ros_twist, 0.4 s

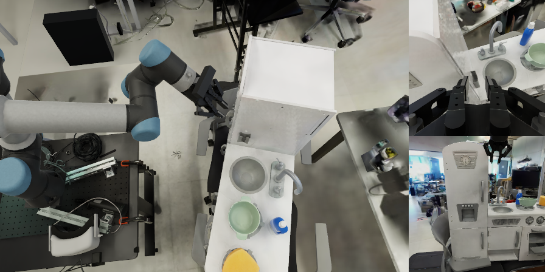R 716 147 414, 66 -23 -72, -46 -88 -15, 26. Camera 633 -270 1133, 3 41 -91, 100 -7 0

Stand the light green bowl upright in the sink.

twist: {linear: {x: 0.047, y: -0.260, z: -0.175}, angular: {x: 0.50, y: 0.43, z: -0.74}}
gripper: {position: 0.026}
